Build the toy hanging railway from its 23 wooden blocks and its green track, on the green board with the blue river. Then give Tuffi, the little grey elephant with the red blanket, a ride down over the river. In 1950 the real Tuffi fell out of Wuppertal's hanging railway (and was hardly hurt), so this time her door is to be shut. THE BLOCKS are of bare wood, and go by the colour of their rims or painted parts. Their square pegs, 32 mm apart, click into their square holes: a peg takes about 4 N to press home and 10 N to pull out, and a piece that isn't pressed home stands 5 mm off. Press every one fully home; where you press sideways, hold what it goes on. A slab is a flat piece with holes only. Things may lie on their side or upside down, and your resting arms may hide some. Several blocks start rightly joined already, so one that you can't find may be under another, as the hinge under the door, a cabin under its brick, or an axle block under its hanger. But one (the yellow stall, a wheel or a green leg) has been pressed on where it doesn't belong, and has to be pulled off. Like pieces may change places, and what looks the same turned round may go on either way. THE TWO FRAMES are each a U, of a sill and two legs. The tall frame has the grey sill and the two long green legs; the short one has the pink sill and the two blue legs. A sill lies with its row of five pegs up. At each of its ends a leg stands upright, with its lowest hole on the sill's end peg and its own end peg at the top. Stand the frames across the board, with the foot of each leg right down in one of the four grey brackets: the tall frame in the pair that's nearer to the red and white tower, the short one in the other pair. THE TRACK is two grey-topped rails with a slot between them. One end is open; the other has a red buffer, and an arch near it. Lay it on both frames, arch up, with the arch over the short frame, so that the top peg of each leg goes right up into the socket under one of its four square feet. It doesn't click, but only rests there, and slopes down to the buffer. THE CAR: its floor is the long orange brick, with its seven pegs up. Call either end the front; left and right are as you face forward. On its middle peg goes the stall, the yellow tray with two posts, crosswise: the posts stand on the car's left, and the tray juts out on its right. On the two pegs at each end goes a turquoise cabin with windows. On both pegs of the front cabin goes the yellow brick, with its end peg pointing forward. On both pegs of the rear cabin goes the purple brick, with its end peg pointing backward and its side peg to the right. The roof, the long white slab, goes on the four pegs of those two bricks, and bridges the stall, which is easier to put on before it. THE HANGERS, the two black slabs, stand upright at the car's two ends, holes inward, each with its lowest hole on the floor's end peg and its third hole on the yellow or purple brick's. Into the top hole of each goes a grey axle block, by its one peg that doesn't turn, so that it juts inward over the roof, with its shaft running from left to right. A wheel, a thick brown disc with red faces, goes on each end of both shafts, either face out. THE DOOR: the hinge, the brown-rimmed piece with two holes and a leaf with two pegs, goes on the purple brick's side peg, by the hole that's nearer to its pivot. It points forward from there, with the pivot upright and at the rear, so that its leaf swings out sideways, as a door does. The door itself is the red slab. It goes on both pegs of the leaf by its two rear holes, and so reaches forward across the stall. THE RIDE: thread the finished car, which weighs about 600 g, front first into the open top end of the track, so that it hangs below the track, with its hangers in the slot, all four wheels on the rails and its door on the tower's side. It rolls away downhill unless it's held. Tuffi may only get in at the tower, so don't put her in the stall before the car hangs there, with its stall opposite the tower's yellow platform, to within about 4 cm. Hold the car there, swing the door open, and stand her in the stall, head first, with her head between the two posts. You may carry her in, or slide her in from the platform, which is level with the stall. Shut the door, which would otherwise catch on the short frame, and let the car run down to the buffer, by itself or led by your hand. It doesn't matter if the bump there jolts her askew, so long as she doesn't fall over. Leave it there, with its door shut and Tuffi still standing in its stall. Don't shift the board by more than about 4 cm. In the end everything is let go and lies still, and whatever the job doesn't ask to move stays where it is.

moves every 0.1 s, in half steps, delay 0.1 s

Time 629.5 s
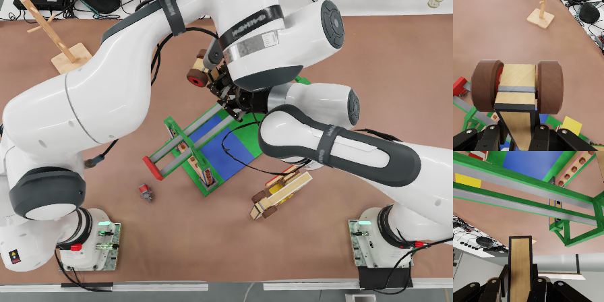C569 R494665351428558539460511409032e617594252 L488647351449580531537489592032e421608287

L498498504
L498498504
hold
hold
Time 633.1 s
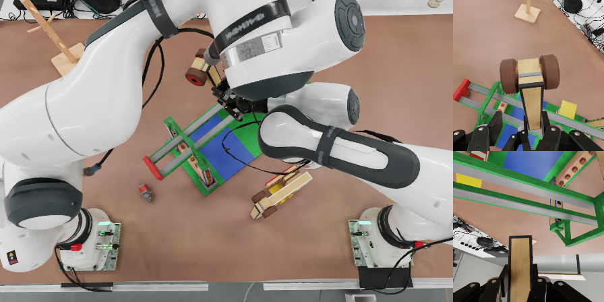C569 R494665351429558539460511409031e617594252 L494635342457582536552490585051e421607283

R516506486500494502490 L461438450494528508500
R524508480498492502490 L449440443492530510500
R520508482498494502490 L452456456494524510500
R530508472498490502490 L453460448492526510500
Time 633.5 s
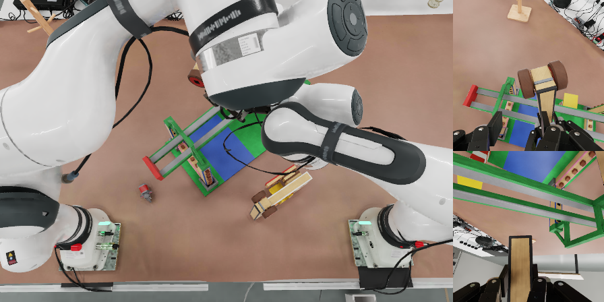C569 R495665351428558538461512409031e618593252 L491626334461584539562493578051e415603279

R542506462498488504490 L453464440488532510500
R550504457498486504490 L457468438486532508500
R571500449498482504490 L471480438486536508500
R585496441500480506490 L483490442484538508500
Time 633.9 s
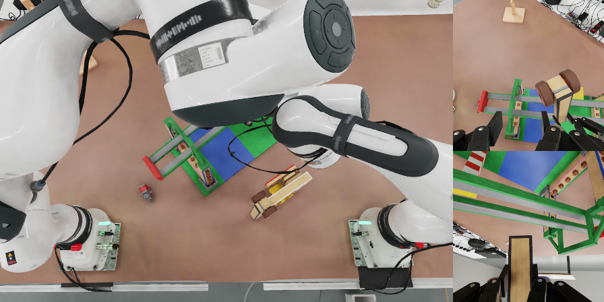C569 R499669348425558532467509406031e622593250 L486620326465585540572497570051e407598276

R585492441500480508490 L494500454486536506500
R595494445500478508490 L516518462486538506500
R601496449500474510490 L534532470486540506500
R592496457500474510490 L538536476486538506500
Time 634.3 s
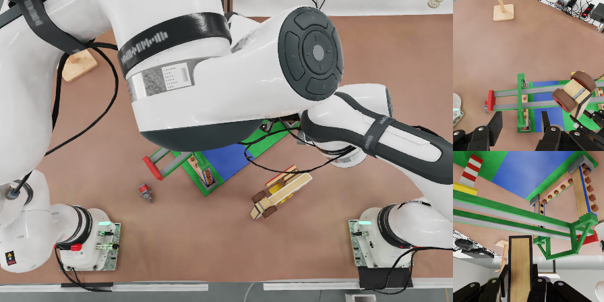C569 R510671342422558523477507403031e629595241 L486619318470587540582502557051e401595273

R592498463498474510490 L550546483486538504500
R588500467498472510490 L560552487486538504500
R584502467498472508490 L564554491486538504500
R584502469498470508490 L570560495488536504500
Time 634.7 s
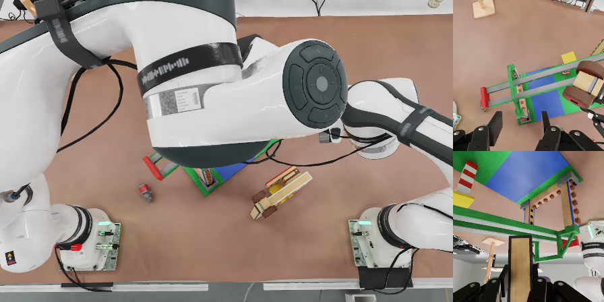C569 R522672340417555512489505401031e635597236 L494626315476589540591506541051e401595272

R582502471498470508490 L576564499488534504500
R580502473498470508490 L582568501488534506500
R560498477498478506490 L562552503490526506500
R560498479498478506490 L564552503488526504500
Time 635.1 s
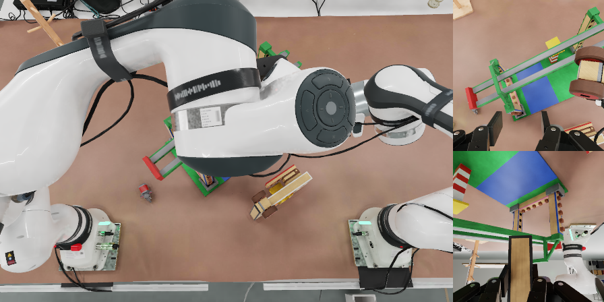C569 R533674339414552499503503400031e639597237 L503635314482590539596508527051e404596273

R562500481498476506490 L566554501488528504500
R570502483498472506490 L574560501486532504500
R556500489496480506490 L558548503488526504500
R556504493496478506490 L558556501488528504500
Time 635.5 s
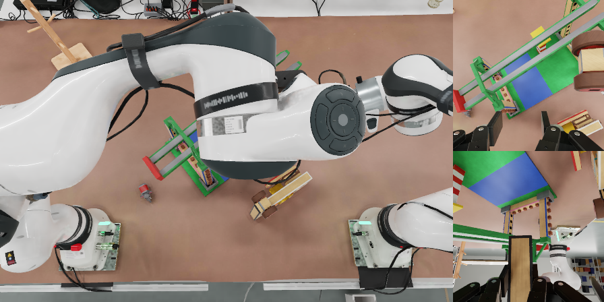C569 R542675337414550489514503401031e640596239 L512643313485591538598510515051e408598274

R556510491494474506490 L562562501488532504500
R564512491494470506490 L566568499486536502500
R572514497492468508490 L566578495486538504500
R574516503492466508490 L566584493484540504500
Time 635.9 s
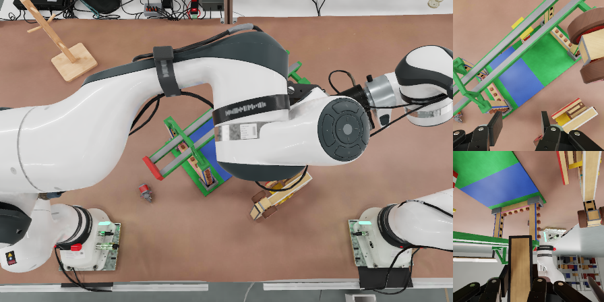C569 R551678336415548479525503403031e640595243 L520651312490593535599511500051e411600275

R568516505492468508490 L560578493486538504500
R570524503490466508490 L556580491484540504500
R572534499490464508490 L552582489484542504500
R564532495490468508490 L546572490486538504500
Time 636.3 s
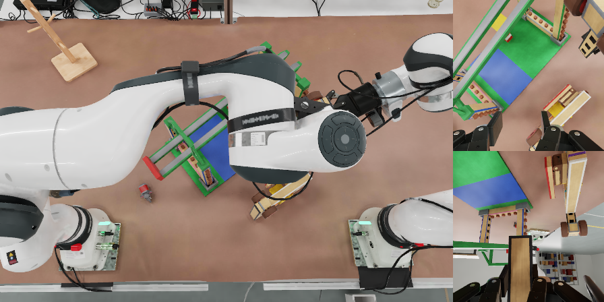C569 R563683336418545464541502409031e638591257 L529665310496595530597511480051e414602277

R560542493490470508490 L542574488486540504500
R558550489490472508490 L540576484486542504500
R550544485492474506490 L536570484486538504500
R542552482492478506490 L532574482486538504500
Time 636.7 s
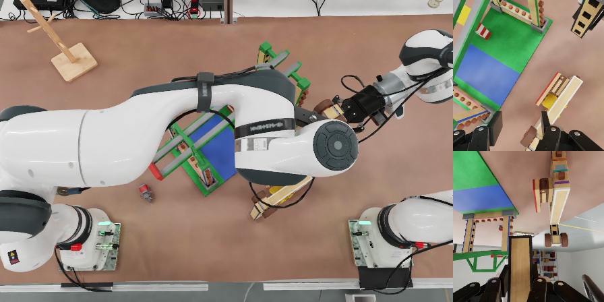C569 R571691336422543455550502414031e636590270 L534674308499597526593510464051e416603279

R534558478492482506490 L532578482486540502500
R526552478492486506490 L530570484486538502500
R518560474494490506490 L528576482486540502500
R512568476496494504490 L528580480484542504500
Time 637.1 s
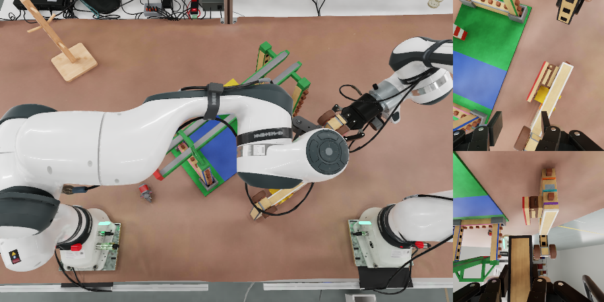C569 R575702333424541449556501417031e635590282 L537685304503598520585508448051e417604280

R508566478 L526574482486538504500
R502570472496500502490 L528580480486540504500
R496574468 L532586480486540502500
R490566470 L530580480486538502500
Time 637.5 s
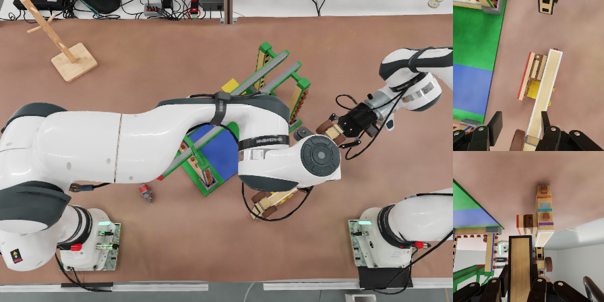C569 R577714331425541448558500418031e633592291 L540696301504599514575506434051e420606282

R484570470498504504490 L530584482486536502500
R478574472498504504490 L528586484486536502500
R478566474498504504490 L528576488488532502500
R476562474496504504490 L524572492490524500500
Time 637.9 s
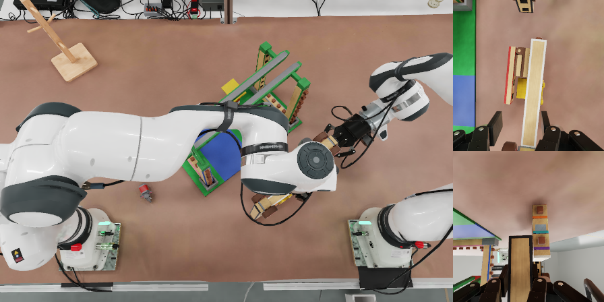C569 R578726328425542448557500418031e631595300 L543708297505599509563503423051e423610285

R474556476496504504490 L520562498492516500500
R474548480496504504490 L516552500494512500500
R476528484498502504490 L514536504496510500500
R474520488 L512530506496510500500
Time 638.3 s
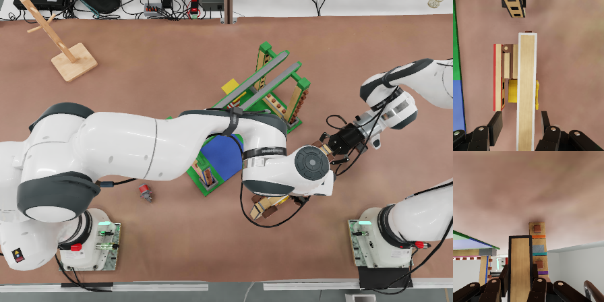C569 R577737325425542449556499417031e629599308 L544717296506600505559501419051e426613287

R472512492498502506490 L512526506498508500500
R472510496498502506490 L512526508498508500500
R472508496498502506490 L512526508498508500500
R476504498 L512522508498508500500
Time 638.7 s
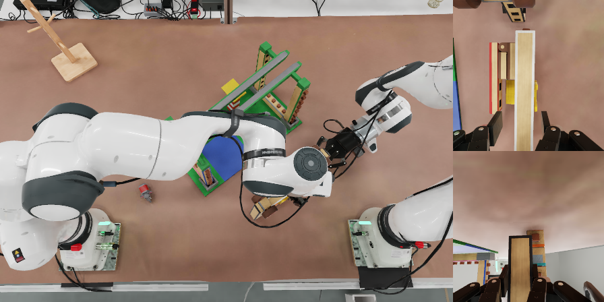C569 R575741324425541448556499417031e628601312 L544719296506600504558500419051e427614287

R476504498 L512518510500508500500
R476504498 L510512510500506500500
R474506498 L510510510500506500500
R474504496 L510508510500506500500
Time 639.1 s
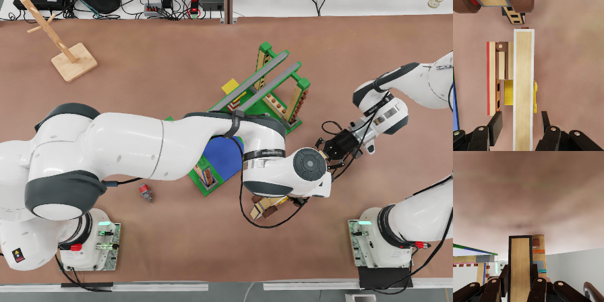C569 R575743323425541448556499417031e627602315 L544721296506600504558500419051e427614288

R476500498 L510508510500506500500
R478494498 L510508510500506500500
R480490500 L510506508
R480488502 L510504506
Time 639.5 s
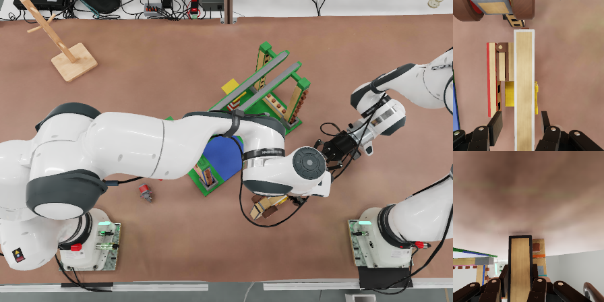C569 R574745323425541448557499418031e627603316 L544722296506600504557500418051e427615288

R480486502 L510500502
R482488500 L508498500
R488488498 L504496500
R494490498
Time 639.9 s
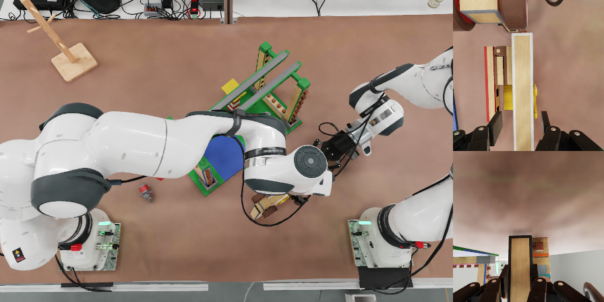C569 R572745323424540449556500417031e626603317 L546722297506600503556499417051e428616289

R498492500 L496498502
R500492500 L494500502
R502492500 L492500500
R502494500 L494500500
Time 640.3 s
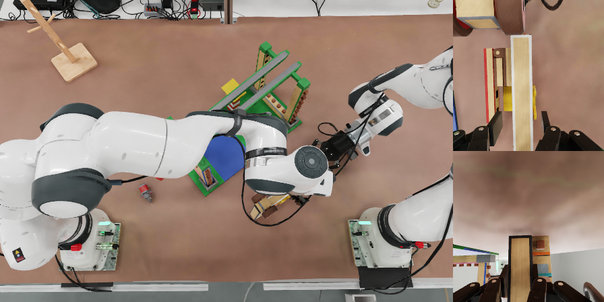C569 R571744323424540448556500417031e626604317 L546722297506600503555499417051e428616289

R502494502 L496500500
R502496502
hold
hold
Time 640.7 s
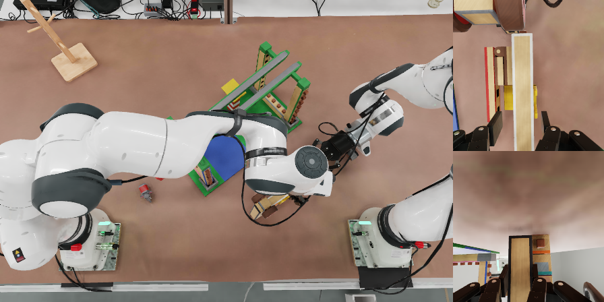C569 R571744323423539449556500417031e626603317 L546722297506600504555500417051e429616289

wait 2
L500504500
L500510502
L500516502
L502522502
L502528502
L504532502
L506534502
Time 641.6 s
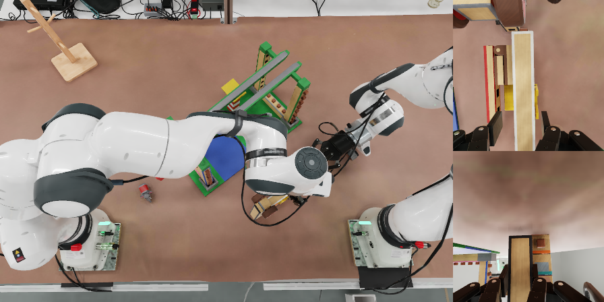C569 R572744323423539449555500417031e627603317 L545724297505600504555500417051e429617289

L508534504
L510534504
L510532504
L510524504
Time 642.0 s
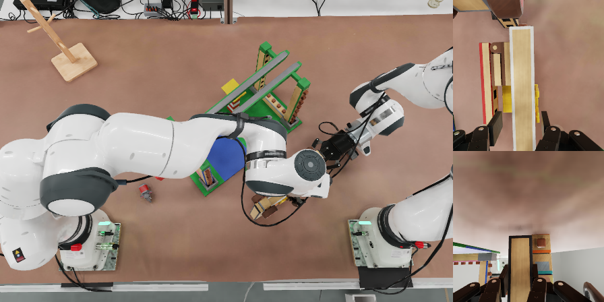C569 R571743323423539449555500417031e627603316 L545728297504600503555501417051e430618290

R502500496 L510522504
R502500496 L510520506
R502500496 L510518506
R502500496 L508518506
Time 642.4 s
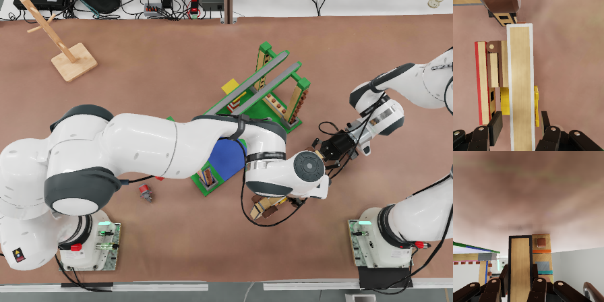C569 R571743323423539449555500417031e627603316 L545731297504600503555500416051e431620290

R502500496 L508516506
R502500496 L508516506
R502500496 L508512504502498498492
R502500496 L508510504502498498492
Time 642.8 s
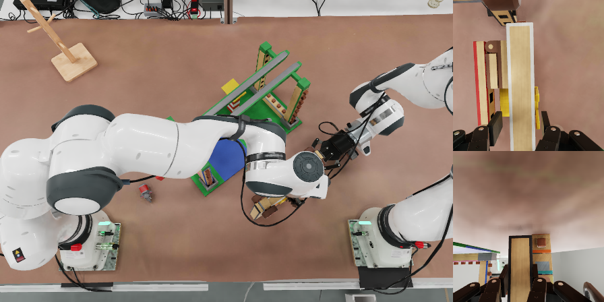C569 R571743323423539449555500417031e627603316 L545732297504600503555500417051e431620290

L508508504502498496493
L510508504
L510508504
L508508502
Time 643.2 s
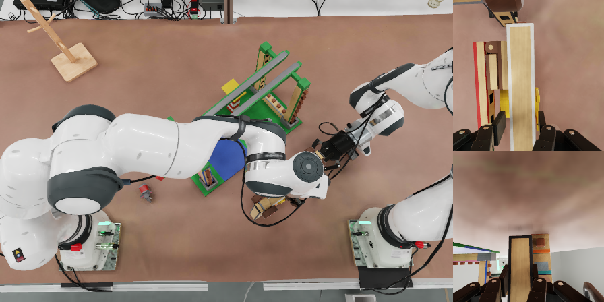C569 R571743323423539449555500417031e627603316 L546732297505600503555500417043e432620290

L504506500
hold
hold
hold
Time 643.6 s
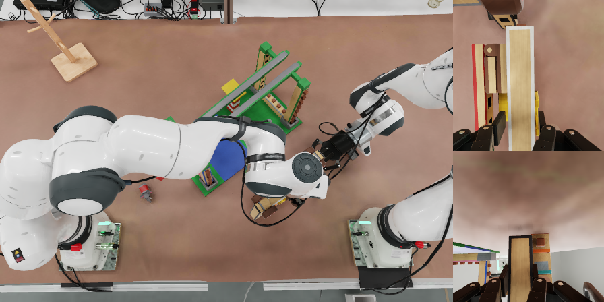C569 R572743323423539449556500417031e627603316 L547733298506600504556500417043e432621290

L498498502500500500493
L498498502500500502493
L498498502500500502493
hold
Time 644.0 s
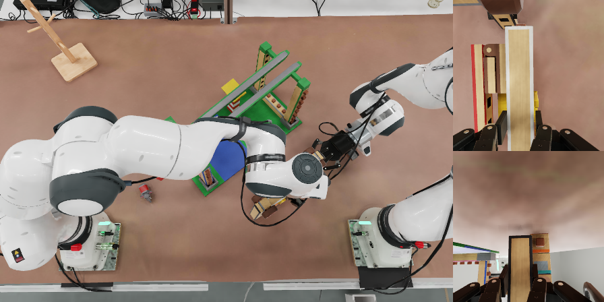C569 R572743323424539449556500417031e627603316 L547734298506600504556500417036e432621290

hold
hold
hold
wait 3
L500500498500502500492
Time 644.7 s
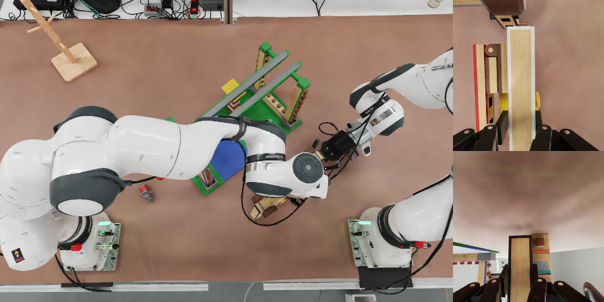C569 R572743323424539449556500417031e627603316 L547733298505600504556501417036e432621290

L500500498500502500492
L500500498500502500492
hold
hold
